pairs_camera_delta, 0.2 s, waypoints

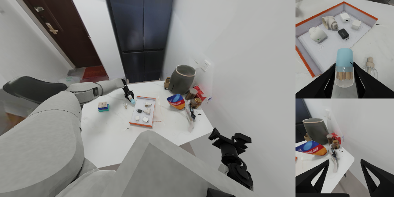R 437 202 475, 48 -45 75, 86 42 -30, 89. L -175 17 908, 43 88 22, -80 48 -35, 44. Base. Head 31 55. Camera 811, 2 -58 -81

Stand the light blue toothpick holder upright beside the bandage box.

R: position x=-1 y=+0 z=+0 rotation rx=+0.0 ry=-0.1 rz=-0.1 | L: position x=-4 y=-20 z=-26 rotation rx=-0.2 ry=+0.2 rz=+0.8 grip=-6 | base forward=+0 left=+0 turn_left=+0.0 | head pan=+0.0 tilt=+0.1
